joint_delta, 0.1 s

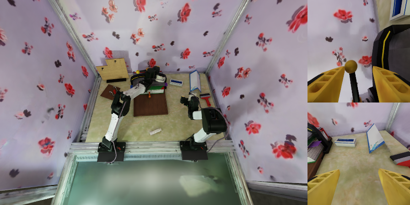R joints 1 91 23 43 4 5, 387 -312 85, 90 -6 -43, -9 -99 -6, 83. L joints -33 134 109 10 -8 90, 582 -48 205, 88 -40 -27, -22 16 -96, 58. Camera -167 -2 963, 50 -1 -86, -2 -100 0

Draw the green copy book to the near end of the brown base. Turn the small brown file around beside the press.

R569504551425557531498 L499424423517491455501
